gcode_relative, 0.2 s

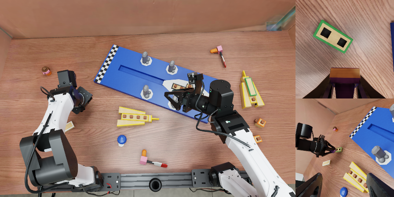R 297 -63 256, 50 79 -37, 43 -59 -68, 57. L 343 308 79, 26 1 -96, 76 -62 20, 31. Camera 32 32 909, 36 -1 -93, -4 -100 0

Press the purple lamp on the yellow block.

T2 G91 G1 X-8.6 Y-27.6 Z2.0 A-3.4 B2.9 C2.4 S17.5
